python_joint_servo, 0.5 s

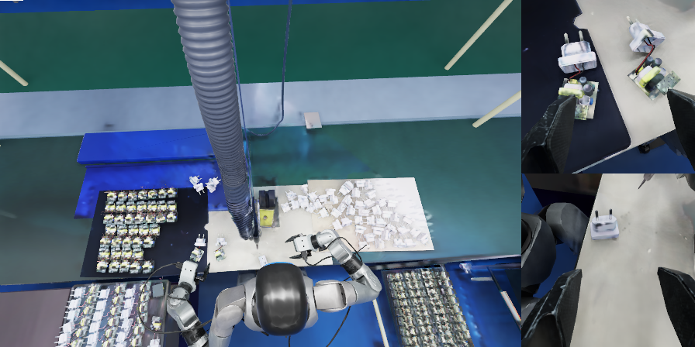R joints -6 -55 16 -33 19 19 70, 150 -70 98, -14 79 -60, 99 17 -1, 54. L joints 45 24 51 -35 -21 28 -62, 122 283 80, 73 -28 -62, -34 -94 3, 64. Camera 67 52 1064, 39 -3 -92, -6 -100 0
right.servo_j([-0.106, -0.954, 0.276, -0.570, 0.325, 0.323, 1.225])
right.gripper.move(0.054)
left.servo_j([0.784, 0.417, 0.892, -0.603, -0.368, 0.496, -1.077])
left.gripper.move(0.064)

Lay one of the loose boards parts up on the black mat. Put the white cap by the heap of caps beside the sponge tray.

right.gripper.move(0.053)
left.servo_j([0.771, 0.377, 1.083, -0.578, -0.452, 0.764, -0.892])
left.gripper.move(0.065)
